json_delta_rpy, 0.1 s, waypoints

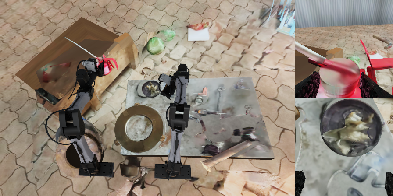R 501 -188 117, 22 57 -79, 93 -37 -1, 93. L 611 223 274, 96 -26 -5, -26 -97 -1, 49. Camera -125 -195 1158, 47 10 -88, 4 -99 -9

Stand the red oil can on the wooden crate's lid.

{"right": {"position": {"x": 22.0, "y": 22.1, "z": -44.4}, "rotation": {"roll": 0.4, "pitch": 0.4, "yaw": -0.8}, "grip": 1.00}, "left": {"position": {"x": 24.6, "y": 78.3, "z": 34.1}, "rotation": {"roll": -0.2, "pitch": -4.3, "yaw": 10.0}, "grip": 0.08}}
